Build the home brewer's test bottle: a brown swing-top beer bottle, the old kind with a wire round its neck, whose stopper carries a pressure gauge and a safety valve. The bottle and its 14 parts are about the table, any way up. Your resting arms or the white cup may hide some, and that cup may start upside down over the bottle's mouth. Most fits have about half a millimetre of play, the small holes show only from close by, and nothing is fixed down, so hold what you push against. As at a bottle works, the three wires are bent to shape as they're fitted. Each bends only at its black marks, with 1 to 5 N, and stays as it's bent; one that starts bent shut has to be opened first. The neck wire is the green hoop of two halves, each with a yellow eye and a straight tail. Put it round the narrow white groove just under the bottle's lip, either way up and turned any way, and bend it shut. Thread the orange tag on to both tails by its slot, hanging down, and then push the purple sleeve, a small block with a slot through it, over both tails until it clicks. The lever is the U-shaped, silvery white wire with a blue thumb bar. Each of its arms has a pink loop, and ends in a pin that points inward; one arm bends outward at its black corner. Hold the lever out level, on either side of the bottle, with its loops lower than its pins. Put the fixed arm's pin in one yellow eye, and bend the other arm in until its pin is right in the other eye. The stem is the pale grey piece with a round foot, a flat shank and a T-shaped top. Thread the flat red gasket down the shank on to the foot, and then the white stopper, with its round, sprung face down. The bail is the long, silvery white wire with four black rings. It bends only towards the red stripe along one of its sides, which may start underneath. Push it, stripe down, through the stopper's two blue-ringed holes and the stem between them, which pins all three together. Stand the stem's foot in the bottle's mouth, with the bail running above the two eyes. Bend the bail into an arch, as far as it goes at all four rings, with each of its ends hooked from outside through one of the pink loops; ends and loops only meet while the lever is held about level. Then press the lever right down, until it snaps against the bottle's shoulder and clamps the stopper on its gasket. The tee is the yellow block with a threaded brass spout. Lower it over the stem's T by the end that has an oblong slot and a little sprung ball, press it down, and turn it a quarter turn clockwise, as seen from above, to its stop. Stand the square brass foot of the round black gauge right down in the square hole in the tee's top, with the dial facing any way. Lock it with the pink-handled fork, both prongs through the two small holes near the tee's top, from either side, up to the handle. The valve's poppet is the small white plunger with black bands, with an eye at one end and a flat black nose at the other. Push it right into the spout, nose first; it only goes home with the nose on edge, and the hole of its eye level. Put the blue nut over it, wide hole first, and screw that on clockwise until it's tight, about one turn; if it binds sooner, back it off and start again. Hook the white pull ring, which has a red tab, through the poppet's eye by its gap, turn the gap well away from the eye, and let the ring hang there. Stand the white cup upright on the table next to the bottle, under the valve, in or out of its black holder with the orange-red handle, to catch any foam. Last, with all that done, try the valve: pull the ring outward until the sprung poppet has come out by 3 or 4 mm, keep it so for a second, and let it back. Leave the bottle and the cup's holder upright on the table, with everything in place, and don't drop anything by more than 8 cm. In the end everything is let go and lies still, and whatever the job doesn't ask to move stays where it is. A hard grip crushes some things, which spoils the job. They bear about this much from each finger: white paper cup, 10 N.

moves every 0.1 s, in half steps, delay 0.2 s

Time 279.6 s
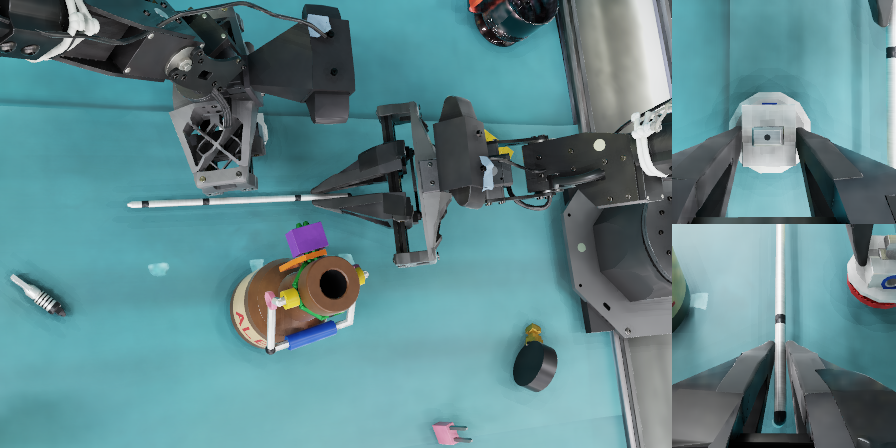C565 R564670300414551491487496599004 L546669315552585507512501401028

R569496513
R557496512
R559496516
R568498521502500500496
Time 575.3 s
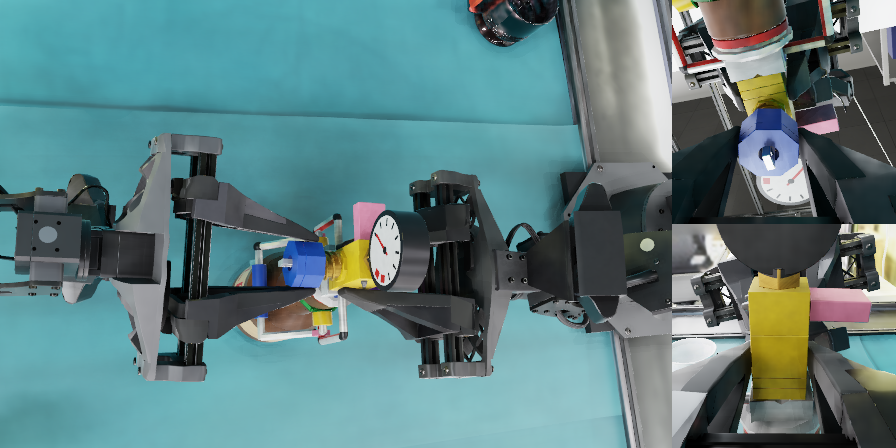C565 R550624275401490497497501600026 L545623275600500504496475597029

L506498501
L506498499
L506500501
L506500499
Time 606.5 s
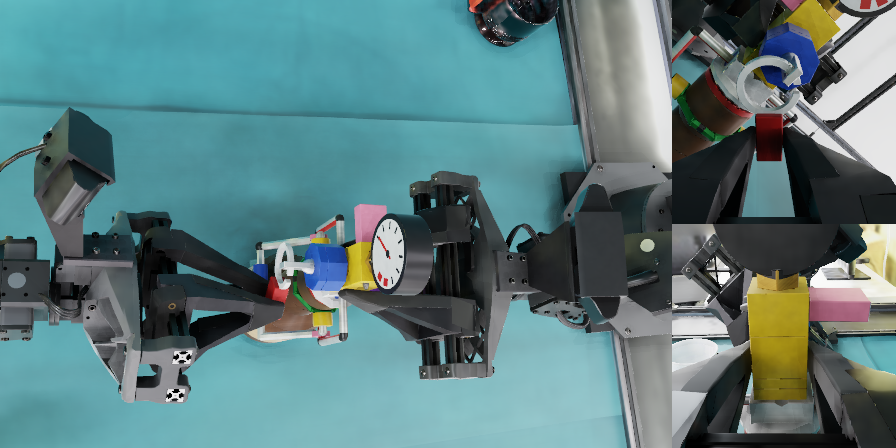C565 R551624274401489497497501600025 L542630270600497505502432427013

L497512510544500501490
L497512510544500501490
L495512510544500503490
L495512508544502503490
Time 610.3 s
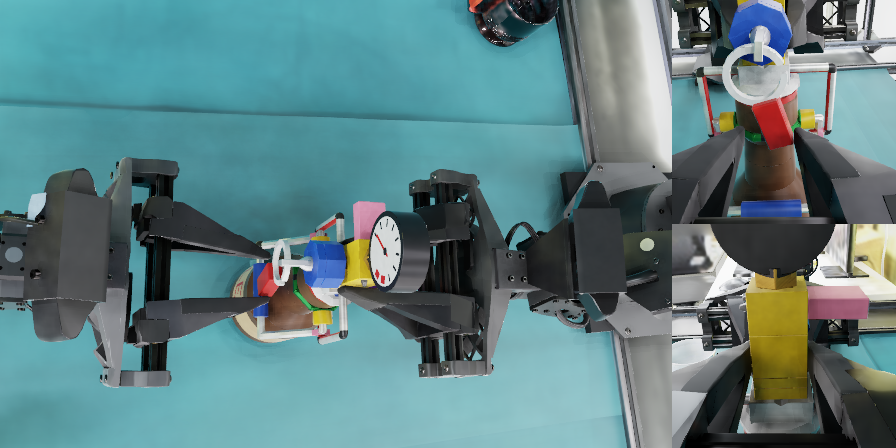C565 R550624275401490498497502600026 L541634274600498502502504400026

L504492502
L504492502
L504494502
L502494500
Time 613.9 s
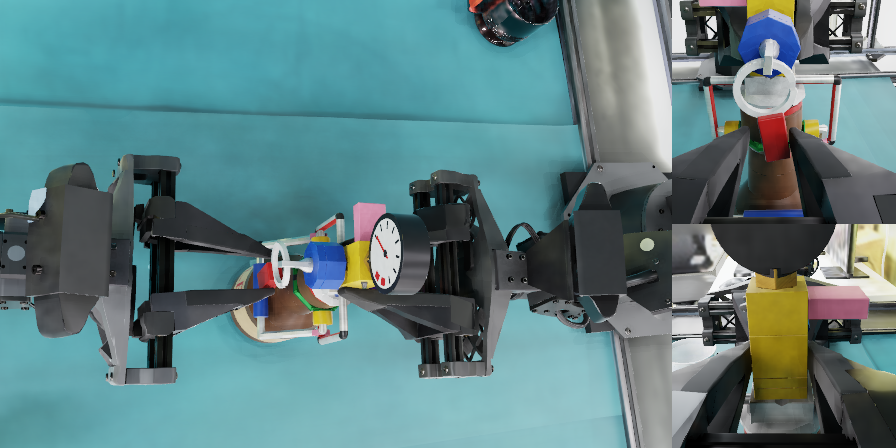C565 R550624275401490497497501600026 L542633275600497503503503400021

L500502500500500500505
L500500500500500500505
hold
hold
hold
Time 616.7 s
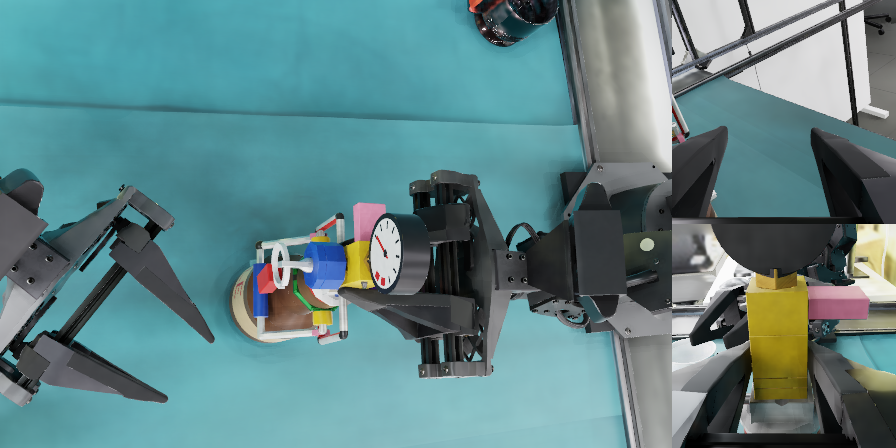C565 R550624275401490497497501600026 L526636256579500439440524423046

L373586521520574536506
L372582530518564538510
L376574531514556538507
L399560521510544533509
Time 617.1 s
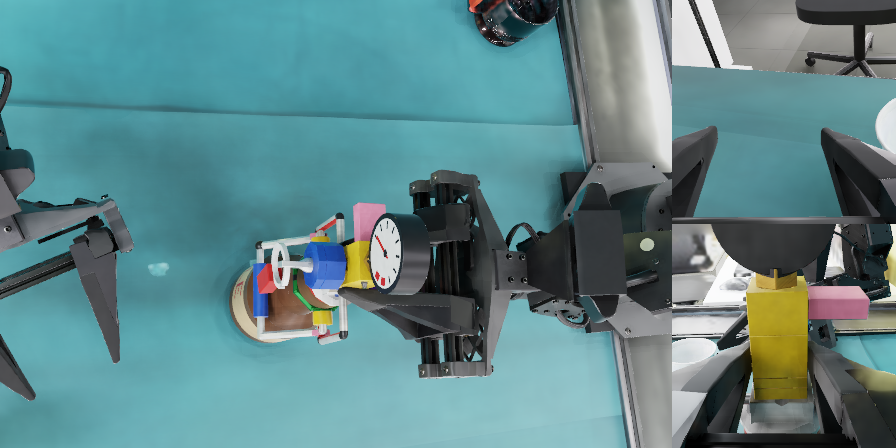C565 R550624275401490497497501600026 L507649256542521412410518461057

L420550512509534527506
L450540482504520519500
L474536461503510512500
L490538426499504508500
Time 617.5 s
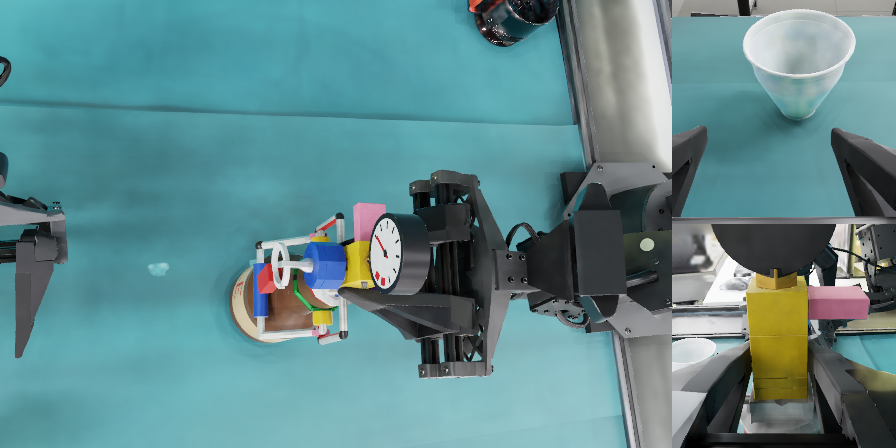C565 R550624275401490497497501600026 L490660259512533407401503488067

L497540401
L496528429
L494516465497498506500
L497508494497496506500
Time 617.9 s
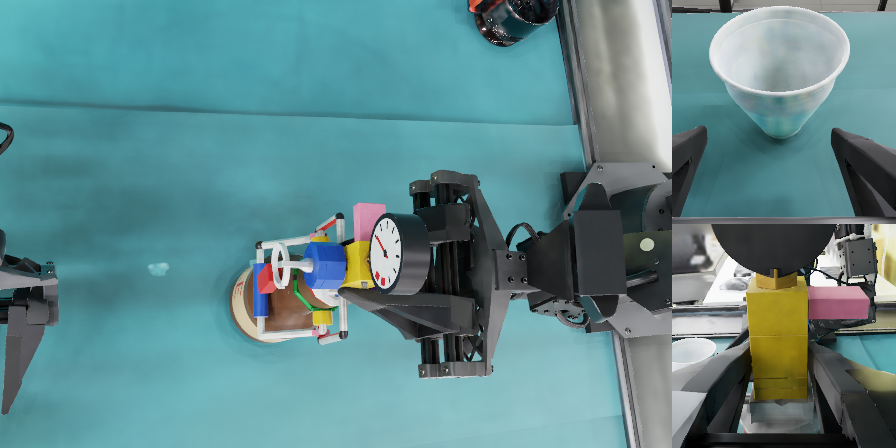C565 R550624275401490497497501600026 L489665245508534406400502492067

L496504498497496506500
L494504497
L494504497
L494504499
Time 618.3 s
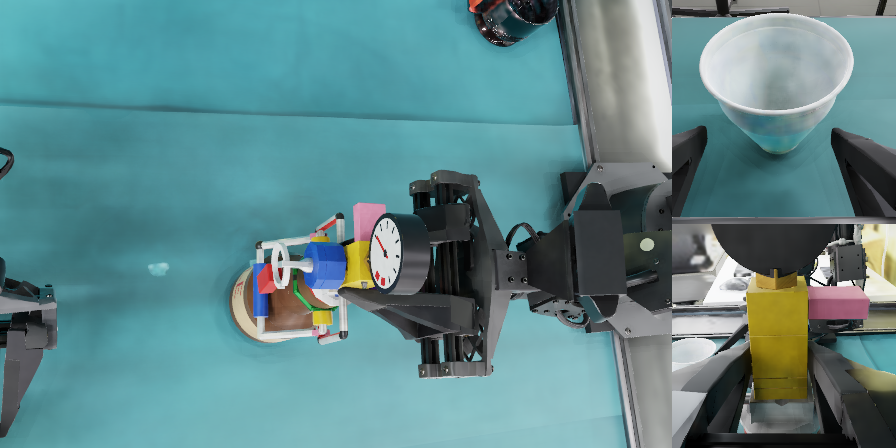C565 R550624275401490497497501600026 L490666245509534406400502491067

hold
hold
hold
hold
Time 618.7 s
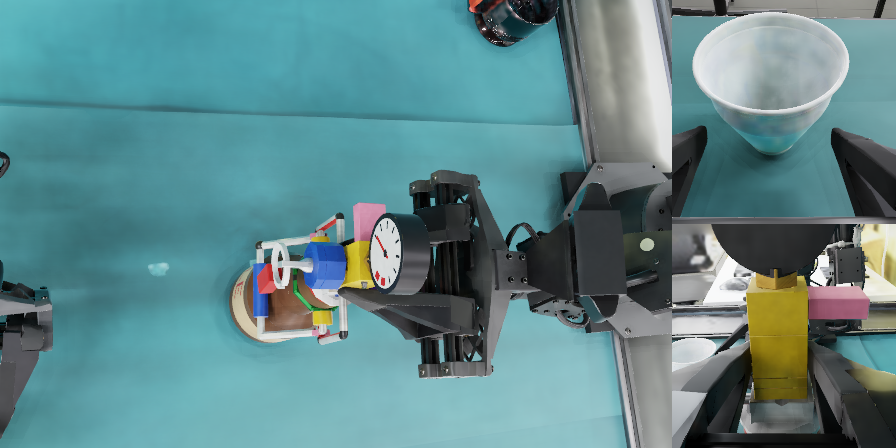C565 R550624275401490497497501600026 L489666244509533406400500491067

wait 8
L500502498
L500506496498502500500
L500508496498504500500
L501510494
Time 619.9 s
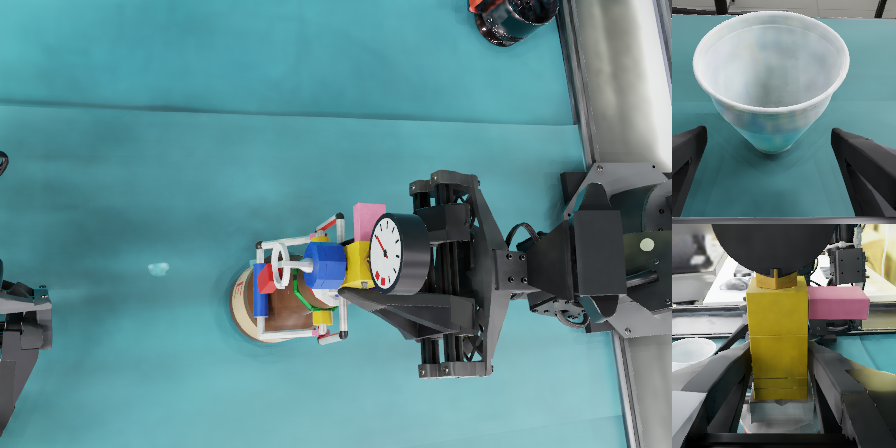C565 R550624275401490497497501600026 L489667244509533406400499490067

L503508490498506500500
L505508488
L506508485
L506506481
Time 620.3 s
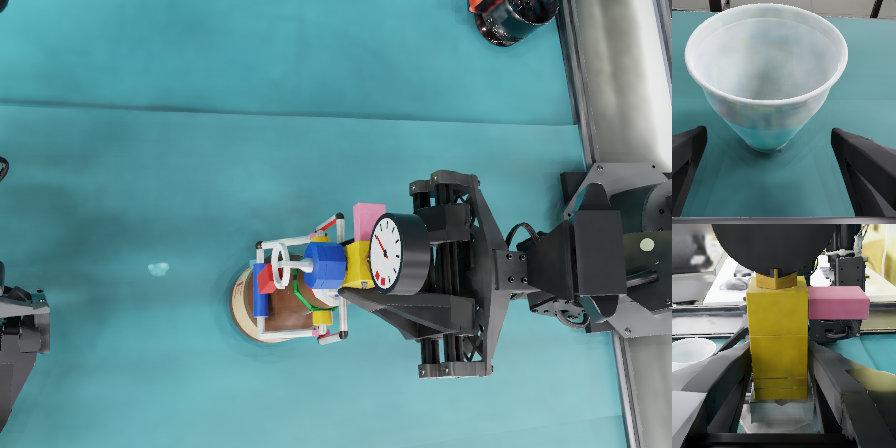C565 R550624275401490497497501600026 L488668244508532406400497491067

L506508479
L505506476
L502506478
L500506478
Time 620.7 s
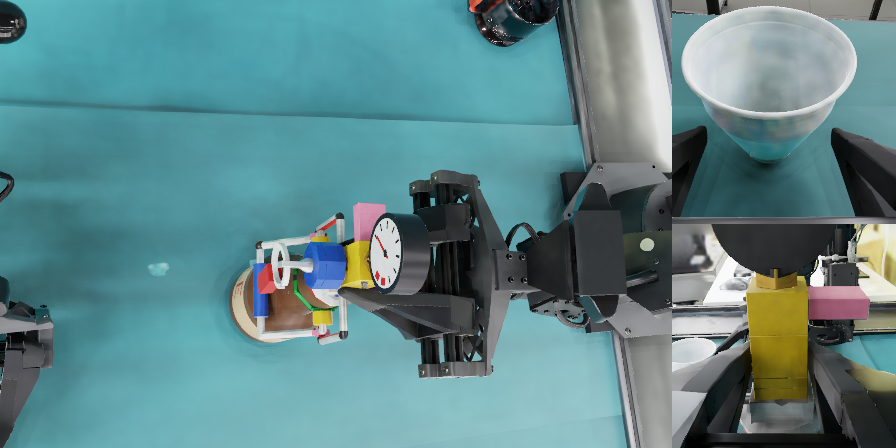C565 R550624275401490497497501600026 L489670241507532405400497491067

L502506482
L498506482
L498506482
L498504482
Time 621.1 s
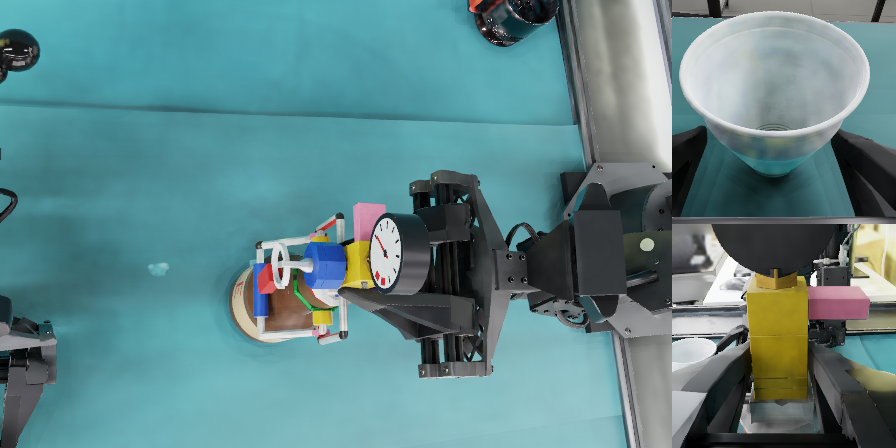C565 R550624275401490497497501600026 L490671238507532406400498491067

L497502488
L497500492
L496500496
L496500496
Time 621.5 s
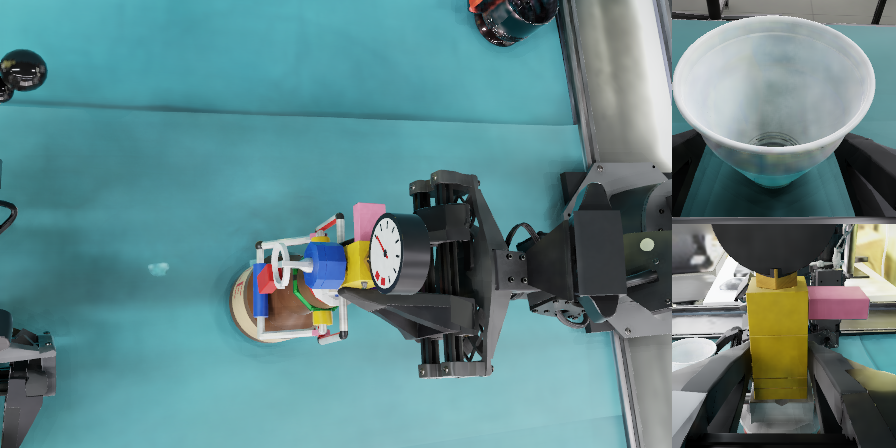C565 R550624275401490497497501600026 L490671236507532405400498491067

L496500496
L496500496
L496500496
hold
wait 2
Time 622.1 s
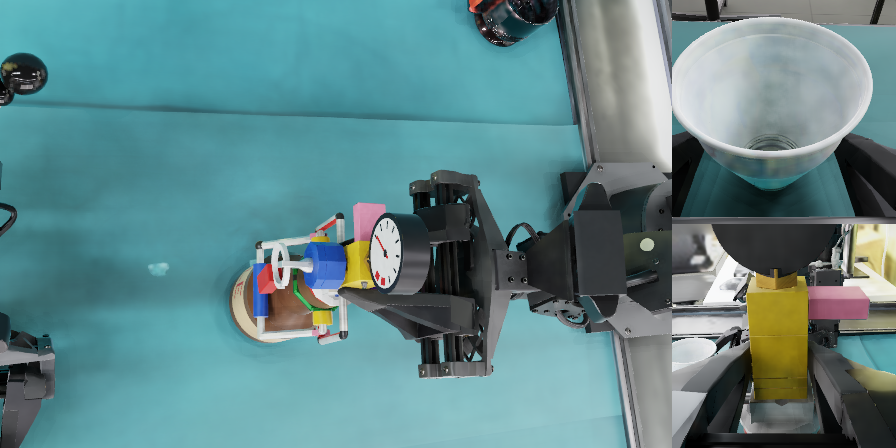C565 R550624275401490497497501600026 L490671236507532405400498492067

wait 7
L502500500500500500495
L500500500500500500495
hold
hold
hold
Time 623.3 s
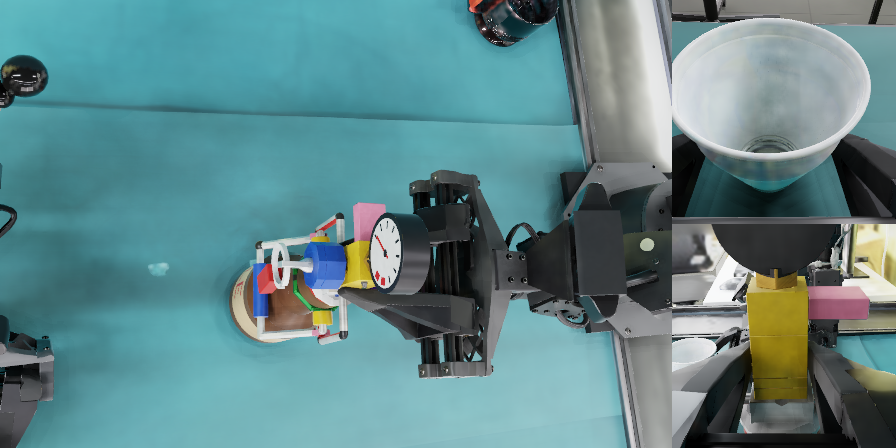C565 R550624275401490497497501600026 L490671236506532405400498493063

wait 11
L500500500500500500495
L500500500500500500495
hold
hold
hold
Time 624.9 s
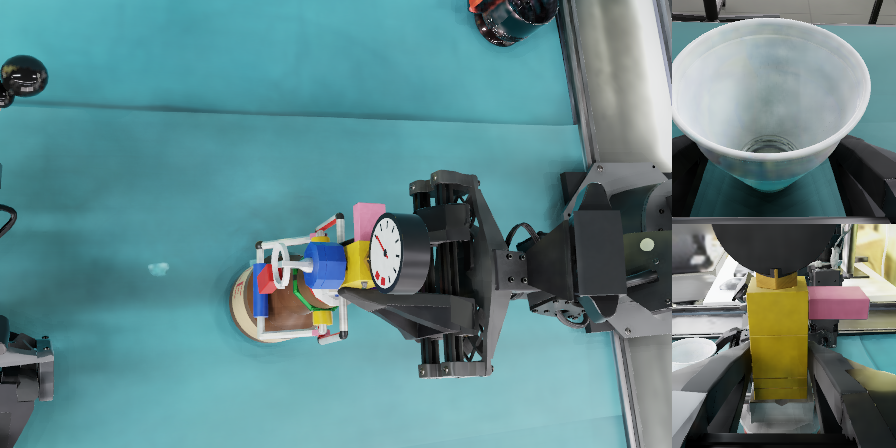C565 R550624275401490497497501600026 L490671236506532405400498493059

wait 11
L500500500500500500495
L500500500500500500495
hold
hold
hold
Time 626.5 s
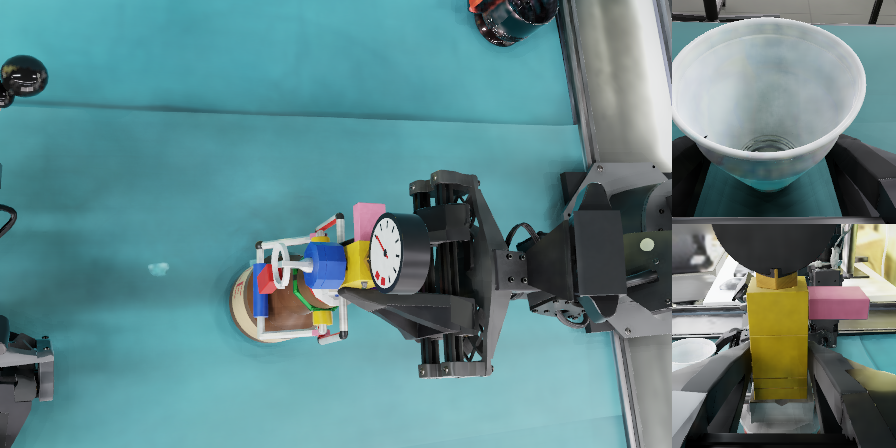C565 R550624275401490497497501600026 L490671236506532405400498493055

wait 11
L502500500500500500495
L500500500500500500495
hold
hold
hold
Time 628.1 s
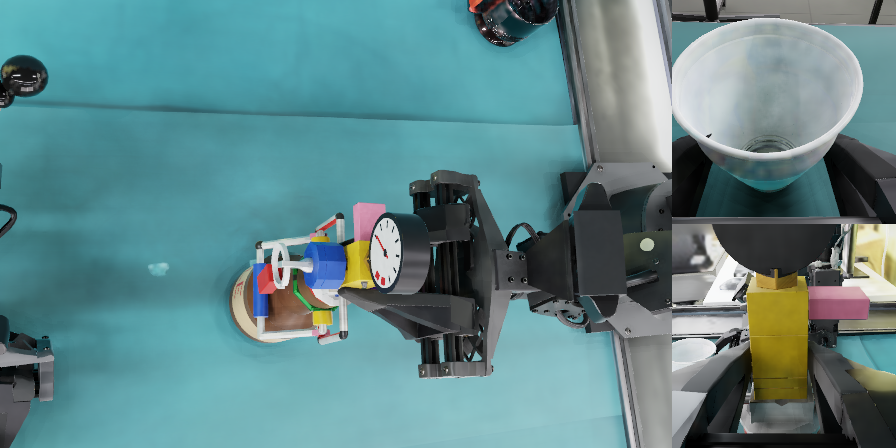C565 R550624275401490497497501600026 L490671236506532405400498493053

L502500500500500500508
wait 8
L500490500
L498480500
L498472500
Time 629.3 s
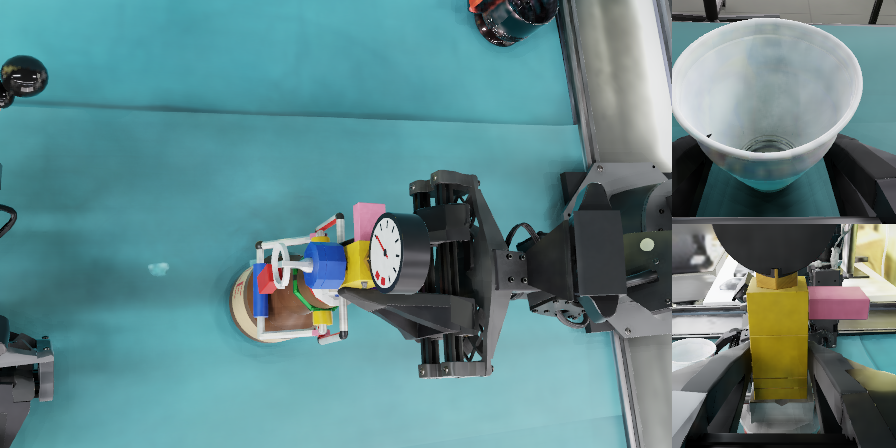C565 R550624275401490497497501600026 L490671235506532405400498493053

L498470500
L496480500
L496490500
L496496500
